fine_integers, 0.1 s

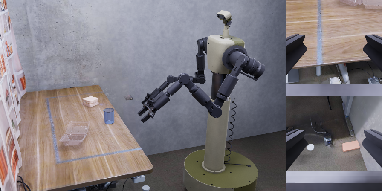R 595 -411 -108, 73 1 -68, 1 -100 -1, 78. L 711 453 167, 76 7 -64, 10 -99 1, 78. Base. Camera 874 1972 863, -11 -93 -34, -99 12 0
59520,-41092,-10824,-28710,-91,-12503,7760,71129,45302,16725,-28101,-1445,-13107,7760,0,0,0

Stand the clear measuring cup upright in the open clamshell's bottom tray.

59511,-41120,-10833,-28708,-95,-12504,7760,71130,45280,16725,-28103,-1441,-13108,7760,987,31,-137
